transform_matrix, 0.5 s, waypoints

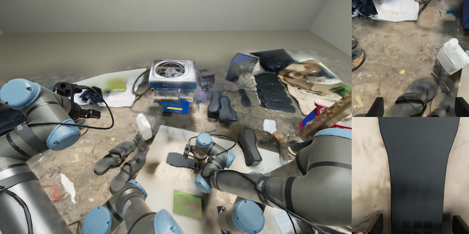R 299 -157 12, 0 0 -100, 95 -32 0, 88. L 377 369 422, 50 2 -87, -1 -100 -2, 87. Camera -54 -4 928, 64 -3 -77, -4 -100 0
right matrix: 0.322 0.947 0.003 0.299 0.947 -0.322 0.005 -0.157 0.006 0.001 -1.000 0.012; gripper: 0.088
left matrix: 0.866 -0.009 0.500 0.377 -0.020 -1.000 0.015 0.369 0.500 -0.023 -0.866 0.422; gripper: 0.087

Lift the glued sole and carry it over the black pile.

right matrix: 0.312 0.950 0.003 0.299 0.950 -0.312 0.005 -0.157 0.006 0.001 -1.000 0.007; gripper: 0.047
